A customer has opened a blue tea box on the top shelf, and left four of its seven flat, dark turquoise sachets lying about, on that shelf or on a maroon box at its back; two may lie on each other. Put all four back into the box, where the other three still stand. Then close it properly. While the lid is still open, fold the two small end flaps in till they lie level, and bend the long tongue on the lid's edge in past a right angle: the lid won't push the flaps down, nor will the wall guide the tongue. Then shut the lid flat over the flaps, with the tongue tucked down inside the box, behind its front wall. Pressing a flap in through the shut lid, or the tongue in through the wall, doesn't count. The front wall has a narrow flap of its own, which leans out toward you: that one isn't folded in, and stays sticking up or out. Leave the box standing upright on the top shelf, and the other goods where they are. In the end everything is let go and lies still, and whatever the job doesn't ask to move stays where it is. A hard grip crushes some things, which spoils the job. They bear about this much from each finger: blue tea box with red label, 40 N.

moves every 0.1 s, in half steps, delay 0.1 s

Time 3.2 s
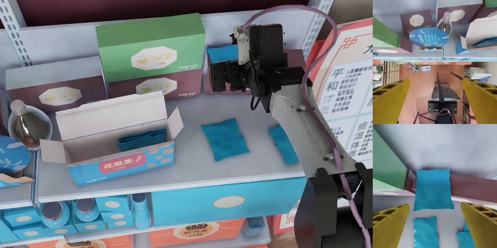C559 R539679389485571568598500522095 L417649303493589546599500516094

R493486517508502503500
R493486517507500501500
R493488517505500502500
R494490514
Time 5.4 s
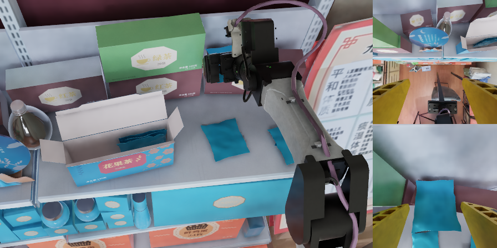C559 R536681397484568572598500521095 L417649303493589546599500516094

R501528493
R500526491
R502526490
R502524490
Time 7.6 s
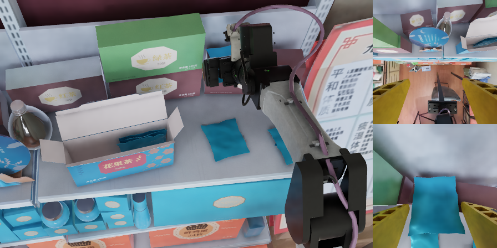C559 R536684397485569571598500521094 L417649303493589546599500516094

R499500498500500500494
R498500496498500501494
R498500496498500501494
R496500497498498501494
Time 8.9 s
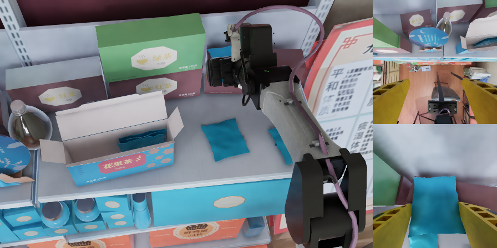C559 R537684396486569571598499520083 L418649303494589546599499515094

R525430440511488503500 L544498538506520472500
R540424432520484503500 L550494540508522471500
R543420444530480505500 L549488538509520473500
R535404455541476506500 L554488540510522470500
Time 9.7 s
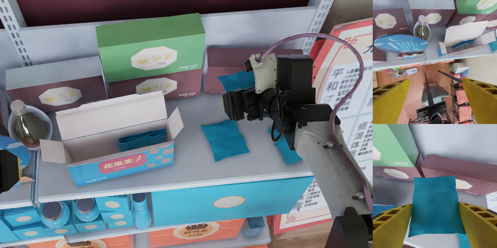C559 R542678372469565569593505536083 L428651313523586545597474501094

R463404476550470506500 L549484538511522474500
R451406475550472506500 L550484540511522474495
R439404477550472506500 L550484540512522471495
R429408476548470507500 L550482540512522471494
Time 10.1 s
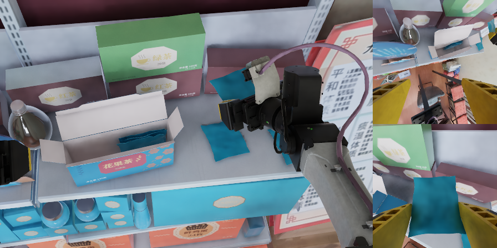C559 R537672365458555572587505548083 L434651317537582544592463493091

R423410477548470507500 L548482541514522470494
R424412478548474507500 L550482540515522472494
R421414478548474507500 L550482540514522470494
R446420487541482506500 L541480531513518477494
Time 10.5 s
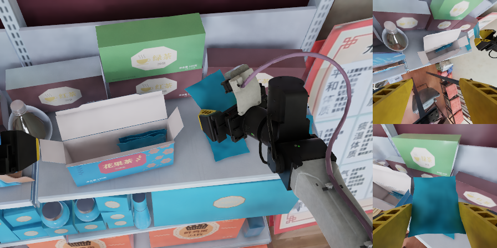C559 R524668359445546569579502561083 L439652322550576542586452485082

R447420489542484508500 L539480532513518477494
R440424488542482508500 L541480531512518476494
R426428479545480508500 L545480535513520473494
R444430486539484507500 L537484528511518478494
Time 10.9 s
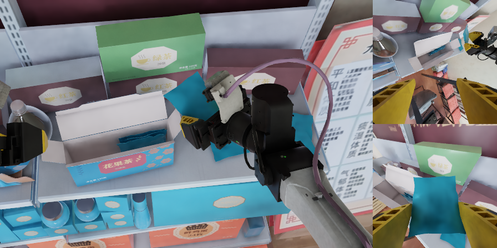C559 R515666356438540567573499568083 L443652326558571541581445479074

R446430487540484509500 L540484529510518477494
R442428487544484511500 L541480531511518474494
R427432481545480513500 L547480534512520471494
R442436487539484511500 L536482526510516477494
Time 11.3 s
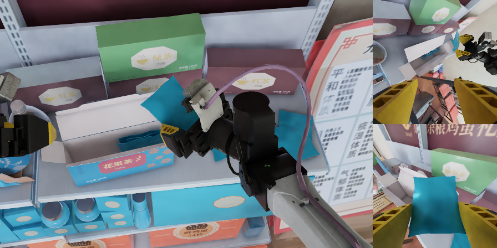C559 R503665350429533562564495576083 L448652331568563537573437473064

R445442490539484511500 L538482526512518476494
R441454490539482511500 L540478529513518473494
R436466485537482510500 L543478532512520471494
R444466486534484509500 L538482526510516477494
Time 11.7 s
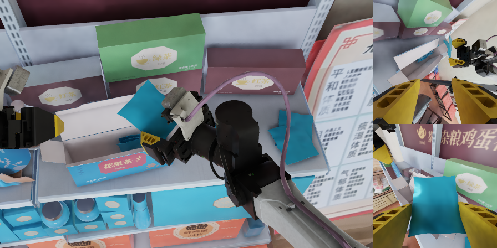C559 R492663346422526557556489582083 L452652334576556534565431467055

R457462491535486511500 L533482521510514477494
R466458495535488511500 L531480516510514479494
R469462496533490512500 L529480517510514479494
R470464493531490511500 L527484518509512482494
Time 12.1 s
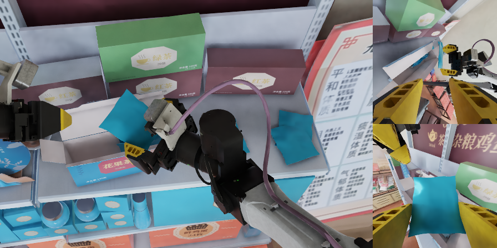C559 R485665343417522551549485586083 L455651338581549531558428463046

R475462495529492512500 L523486510507510483494
R479460499528494510500 L521484510507510483494
R482460500526494511500 L521484510506510486494
R482462500525494510500 L519488511506510486494
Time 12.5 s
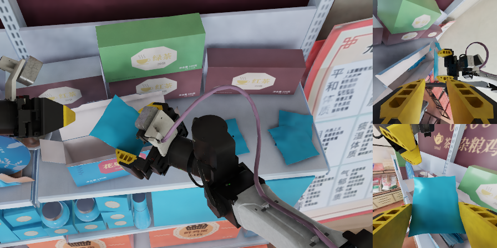C559 R481666341414519547545483588083 L457651339584546529554426460038

R484464499525496510500 L520488508504510487494
R485466501523496510500 L519488506504508487500
R490464503522498509500 L517486503503506487500
R496464506521500510500 L514486502503506489500
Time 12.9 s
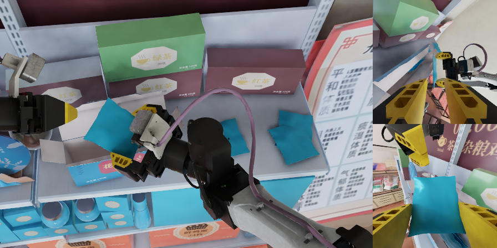C559 R478666339412517545541481589083 L458651341586543528551425458031

R499462507520502508500 L513488500503506489500
R499462507520502508500 L512488501503506489500
R499464507520502508500 L512488501502504490500
R499464507520502508500 L510490502503504492500
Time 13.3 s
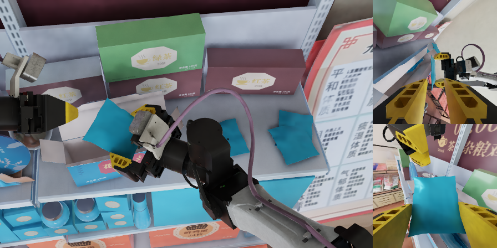C559 R478666339412516544541480589083 L459651341587541527549424457031

R499466507517502507500 L507494501
R501472506513502507500 L503496501
R501480506509502504500
R501488506506502504500
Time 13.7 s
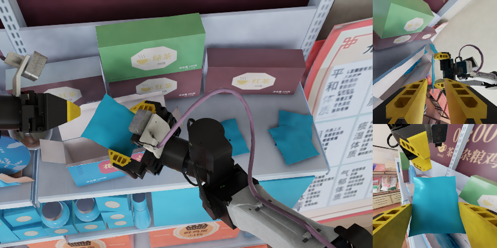C559 R478663340411511545541476588083 L460650341589538526546423456031

R502494504
hold
R501504502
R501504502
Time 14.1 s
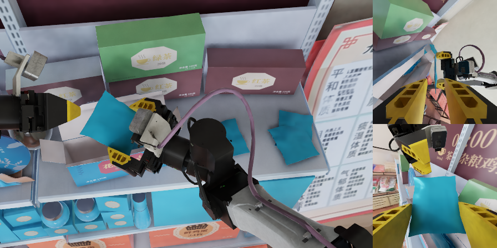C559 R477661340411508545542474587083 L460650341589538526546423456031

R501504502
R501504502
R501504502
R501504502
R501504502
R501504502
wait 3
L508504503
L516508505
L538520512501498502495
L559528515501498502495
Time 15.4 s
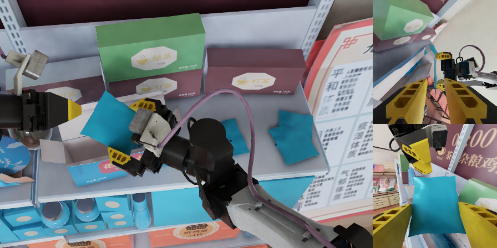C559 R477661340411509545542474587083 L461650342589538526546423455029

L548516509
L522488509509494504500
L501472506513492504495
L493474499509492504495
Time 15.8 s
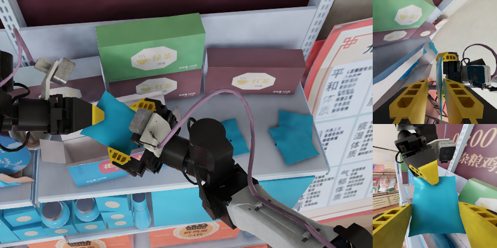C559 R477661340411509545542474587083 L469656343590538523544422456025

L493482495506494504491
L493486495505496504491
L495490494504496503492
L495492498502498504494
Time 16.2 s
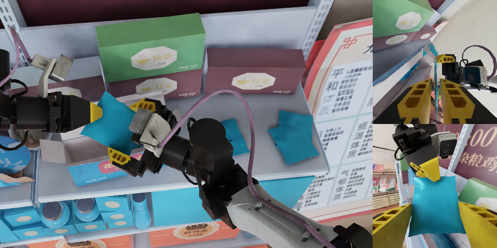C559 R477661340411509545542474587083 L469654343589538526546423455013

L496498500501498502495
L497498499500500500495
L500496500500500500495
hold
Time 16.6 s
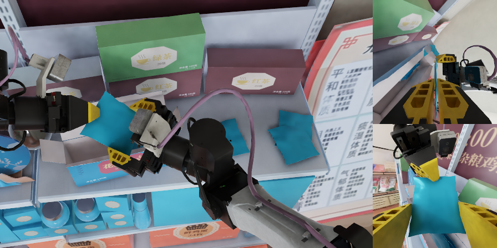C559 R477661340411509545542474587083 L468654343588539527547424455004

L500496500
L500496500500500500506
hold
R500500500499500498514
R500500500499500498513
R500498500500500500508
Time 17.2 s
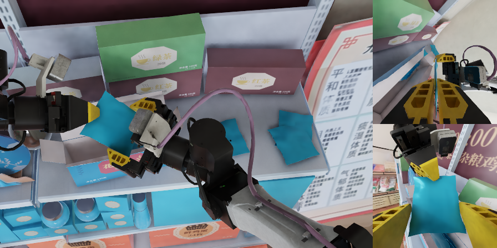C559 R477662340411509545542474587090 L468653343588539527547424455004

R500496500
R500494500
R500494500
R509492495 L502500499503502501500
R520492490 L499500498506502504500
R546492481498502501500 L498494496514506513500
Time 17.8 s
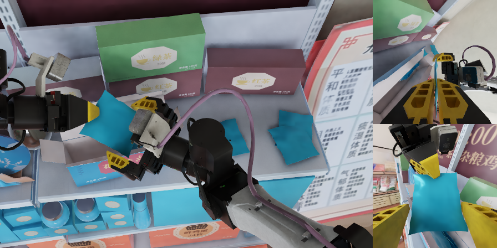C559 R477662340411510545542475587094 L468653343588539527547424455004

R574492473497504499500 L497492495522508520500
R568486474 L498492496519508519500
R568490483494506496500 L498500496517510520500
R570506491485508492500 L500502496518510522500
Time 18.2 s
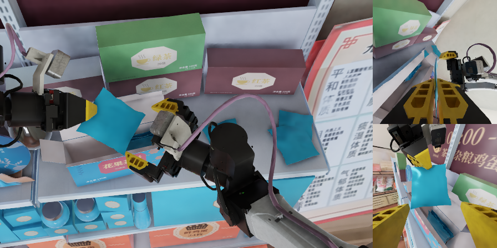C559 R487661339414510550546475585094 L468651343586542528551431448004

R583520496478512489500 L501504497519512524500
R590526496476514488500 L499512498517512525500
R587534494474514489500 L502512499518514527500
R584540493473514487500 L504516503516514528500
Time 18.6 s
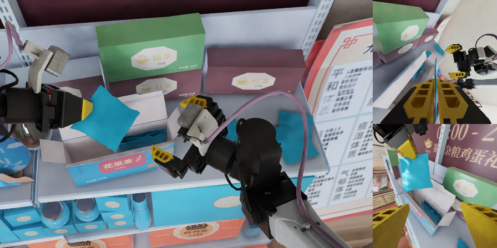C559 R501660341420517558554479581094 L466647342582548531556444439004

R582548494471514488500 L505522504514516527500
R580548495471514488500 L505528506514516527500
R578548494471512488500 L504534507511516526500
R577546492472512490500 L504536507509516527500
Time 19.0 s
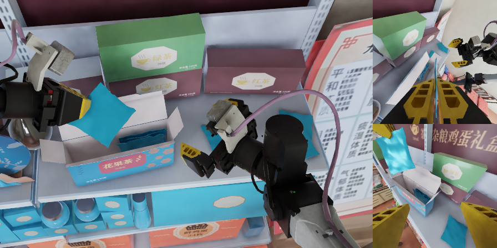C559 R516665343429529564563485576094 L466645342578554532558459430004

R576540495475512490500 L504532507512518528500
R572532497478512491500 L504530507512518528500
R569530498479512490500 L503532505510518529500
R568530501479512490500 L503534505510518529500
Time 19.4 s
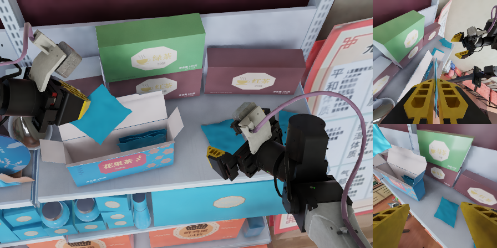C559 R530673345439542567571492570094 L465645342573560533557473423004

R569538503478512491500 L501536506507518528500
R570548505476514492500 L503540505506520529500
R570552505476514492500 L501540506506520529500
R569550507476516492500 L501544502506522529500
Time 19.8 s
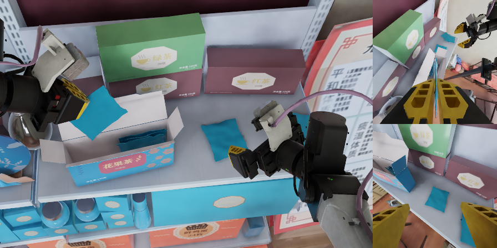C559 R543679347448552568577495563094 L465645343567566533554487417004

R573546510477516490500 L501546497504522529500
R573546510477518490500 L501546497504522529500
R573548510477518490500 L501546497504522529500
R573550507477518490500 L498548496504522529500
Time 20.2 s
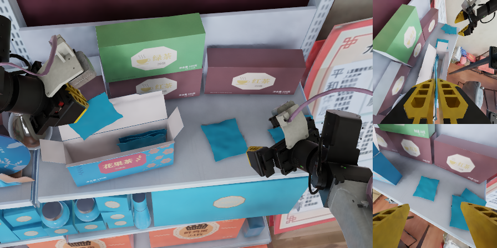C559 R555687349458562566584499555094 L464646342561573531547498412004

R574550509477518490500 L496552493502524530500
R571544506478516491500 L496552493501522529500
R549532504483512493500 L499548494498518521500
R541526501487510496500 L499546489497516520500
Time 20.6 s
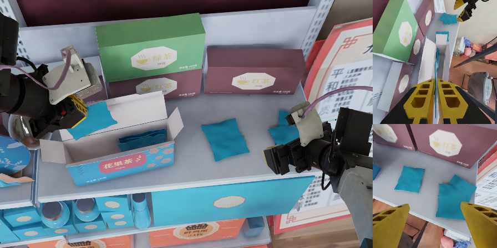C559 R567695352468571562589500546094 L463650341554579529539508408004

R534522501487508496500 L500540487497516517500
R535520502487508497500 L502538486497514517500
R532518501487506497500 L503526485500514513500
R526516498490504498500 L504514487504512512500
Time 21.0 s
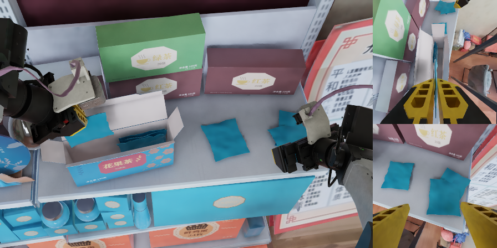C559 R573698353473576560591500541094 L462655339550583524533508406004

R521514496490504498500 L503510489505510509500
R516514496491504500500 L504510491505510509500
R514512497493504499500 L505512493502508508500
R515512499493504499500 L506514495502508508500
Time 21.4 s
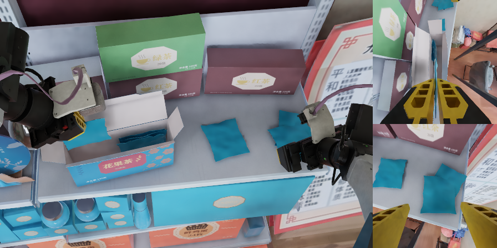C559 R576700353476578558592500538094 L461656338548585524529510405004

R517510498493504499500 L506514495502508508500
R511506499494502501500 L506512495501508506500
R507504496 L506508495501506506500
R502504495 L507506496502506504500
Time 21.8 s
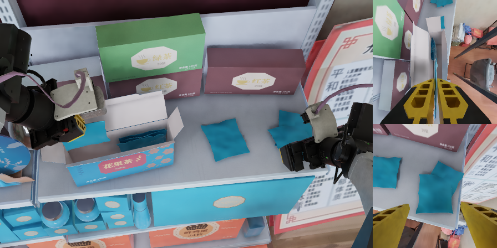C559 R578701354478579557593500536094 L461657337546586523527511404004

R499504494 L507506496
R499504494 L507506496
R499504494 L507504496
R500502496 L504504498
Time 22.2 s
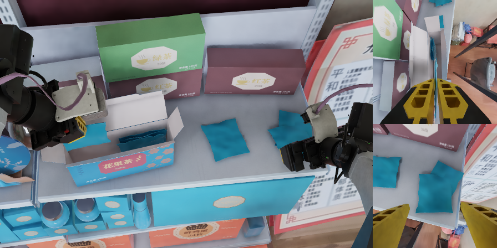C559 R578702353478580556593500536094 L462658337546586523525512404004

hold
hold
hold
hold
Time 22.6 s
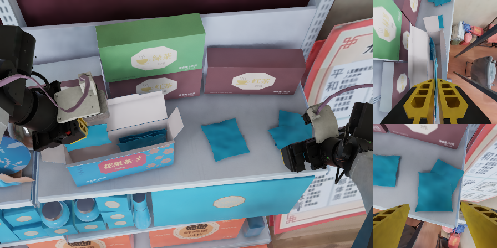C559 R579702353478580555593501536094 L462658337546586523524513404004

hold
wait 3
R496502502 L499510503496498500500
R496504502 L498520505493498499500
R496512506 L496548513485498497500
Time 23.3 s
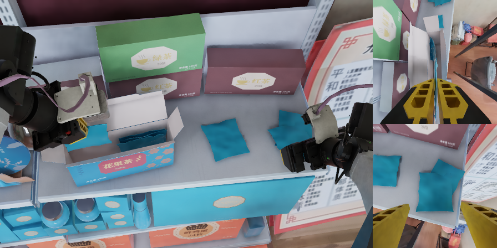C559 R578702353477580555593501536094 L462658337545586523524513404004

R495518507500502500500 L494576523478498496500
R496516509 L496572522479498495500
R496520509502504499500 L497586529479498495500
R494526510502506499500 L494580528484498495500
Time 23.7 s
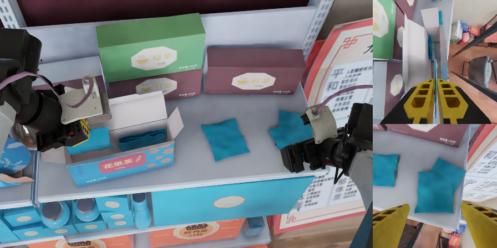C559 R579703354477580555593502536094 L462664338545587518525507403004

R493528508502506499500 L494570528487498493500
R493532504 L494566528490498494500
R496530502499506498500 L496562527492498493500
R499526503499506498500 L497556524495500494500
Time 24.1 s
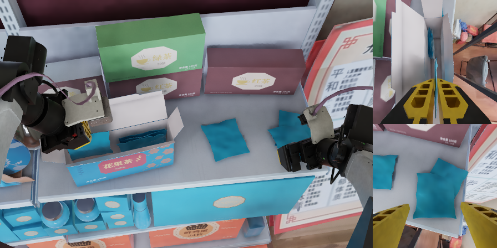C559 R578706355477580556593502536094 L461671340545588515525503403004

R498524501499506498500 L498552521495500494500
R499524498498506496500 L497548520495500494500
R498520496 L497540517492500493500
R498522496 L498540514492498493500
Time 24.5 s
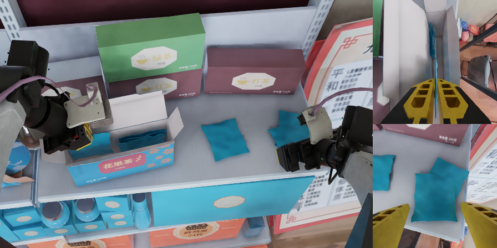C559 R578707356477579556594502535094 L461676342545588515525504403004

R500524496 L499540512492498493500
R500530496 L500542509492498493500
R499530494 L499540507492498493500
R499526494 L501532506492498493500
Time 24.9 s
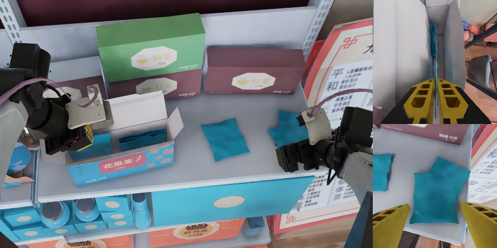C559 R578709356478579556594502535094 L461679343545588515525503403004

R500518496 L501526506495498494500
R500514496 L501522506495498494500
R500514496 L500522504492498493500
R500514496 L500516504492498493500
